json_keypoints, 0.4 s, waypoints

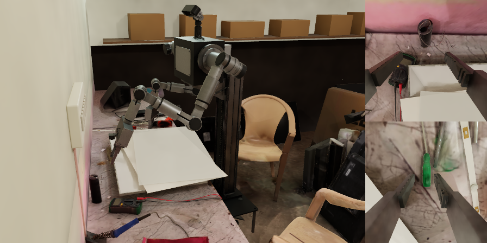R 293 -295 47, 14 -10 -99, -63 -78 0, 30. L 663 380 211, 42 -6 -90, -15 -99 0, 62. Base. Camera 862 1667 843, -36 -87 -34, -92 38 0
{"right": {"points": [276.3, -282.3, 165.4, 308.2, -275.6, 47.3, 276.8, -314.1, 47.1]}, "left": {"points": [612.7, 387.3, 319.6, 657.0, 339.3, 210.9, 669.6, 420.4, 211.2]}, "base": [0.0, 0.0, 0.000]}

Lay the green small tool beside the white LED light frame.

{"right": {"points": [279.6, -286.0, 132.3, 311.0, -279.7, 14.1, 280.1, -317.7, 14.0]}, "left": {"points": [612.7, 387.2, 319.7, 657.0, 339.2, 211.0, 669.7, 420.4, 211.4]}}
